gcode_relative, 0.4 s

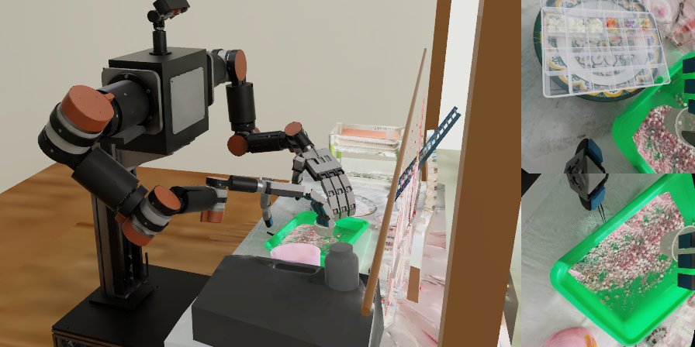R 421 0 55, 2 -23 -97, -99 -11 0, 132, tips -101 -38 148, -158 -193 132, -129 -211 130, -100 -229 128. L 461 187 69, -12 21 -97, 96 -24 -17, 145, tips -104 36 147, -160 209 124, -127 221 126, -95 235 126. Camera 942 -1679 868, -32 88 -34, 94 34 0

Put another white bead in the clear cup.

T1 G91 G1 X-4.7 Y-4.4 Z16.0 A0.5 B1.1 C-0.5 S134.1
T2 G91 G1 X0.0 Y0.0 Z0.0 A0.0 B0.0 C0.0 S144.5
